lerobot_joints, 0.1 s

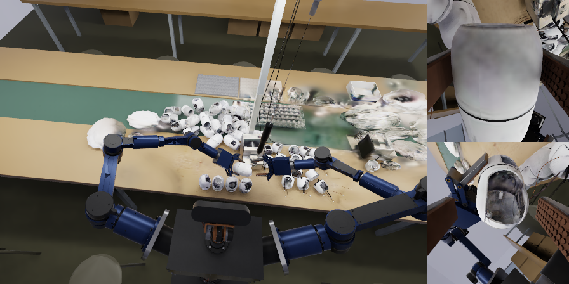R joints -10 4 -118 -11 -38 -143, 372 -178 238, 8 88 -47, -63 -32 -71, 74. L joints 3 65 -79 51 -30 73, 389 -111 178, -1 -75 -66, 89 -31 33, 68. Camera -183 19 1285, 55 3 -83, 9 -100 3
{"right_j1.pos": -10.5, "right_j2.pos": 4.2, "right_j3.pos": -117.9, "right_j4.pos": -11.4, "right_j5.pos": -38.1, "right_j6.pos": -142.7, "right_grip.pos": 97, "left_j1.pos": 3.0, "left_j2.pos": 65.5, "left_j3.pos": -79.3, "left_j4.pos": 51.3, "left_j5.pos": -30.4, "left_j6.pos": 72.6, "left_grip.pos": 90}

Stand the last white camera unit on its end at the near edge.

{"right_j1.pos": -8.2, "right_j2.pos": 7.6, "right_j3.pos": -116.5, "right_j4.pos": -17.2, "right_j5.pos": -38.9, "right_j6.pos": -141.6, "right_grip.pos": 100, "left_j1.pos": 3.0, "left_j2.pos": 65.5, "left_j3.pos": -79.3, "left_j4.pos": 51.3, "left_j5.pos": -30.4, "left_j6.pos": 72.6, "left_grip.pos": 77}
